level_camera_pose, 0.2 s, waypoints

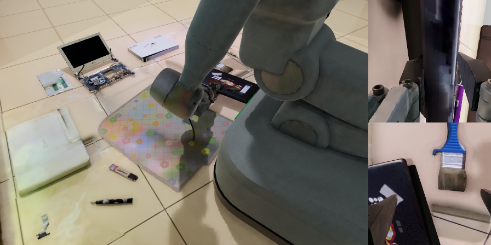R 213 585 1213, -18 95 -25, 66 30 69, 77. L 179 718 926, 54 34 77, 19 -94 28, 28. Camera 775, 0 72 70, 100 0 0
R553646553482595475566530569077 L545679482554534577519406528028

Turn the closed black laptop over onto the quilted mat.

R553646553482595475566530569078 L544679482554534577519406528000
